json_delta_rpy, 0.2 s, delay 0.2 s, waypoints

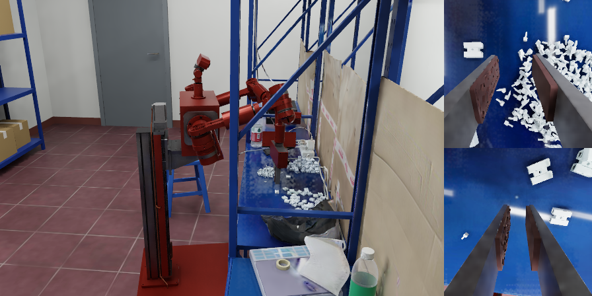R 397 -158 39, -1 0 -100, -1 -100 0, 14. L 435 -15 49, -7 -38 -92, -98 19 0, 29. Base. Camera -24 -1785 804, 10 93 -34, 99 -10 0

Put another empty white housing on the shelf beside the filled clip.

{"right": {"position": {"x": 5.1, "y": 49.7, "z": 0.0}, "rotation": {"roll": -0.3, "pitch": 0.0, "yaw": -41.6}, "grip": 0.15}, "left": {"position": {"x": 38.0, "y": 76.5, "z": 0.0}, "rotation": {"roll": 20.0, "pitch": -4.1, "yaw": -11.0}, "grip": 0.00}, "base": {"forward": 0.0, "left": 0.0, "turn_left": -0.1}}
